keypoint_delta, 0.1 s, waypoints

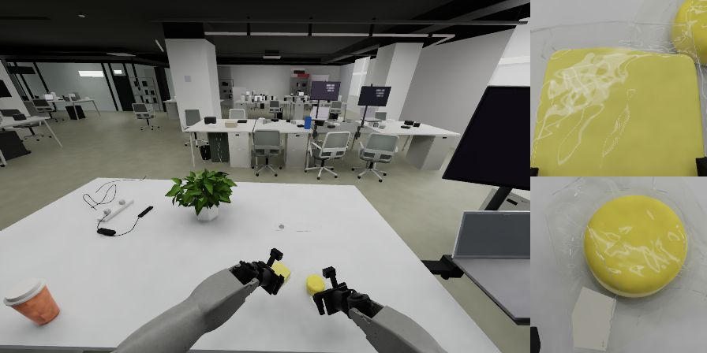R 243 747 444, -22 74 64, 95 1 32, 90. L 48 698 482, 49 73 48, 73 -4 -68, 66. Base. Camera 821, 0 45 89, 100 -1 0

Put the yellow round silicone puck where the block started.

R507501511499499503509497503 L499494504466504530526498474 B500500500
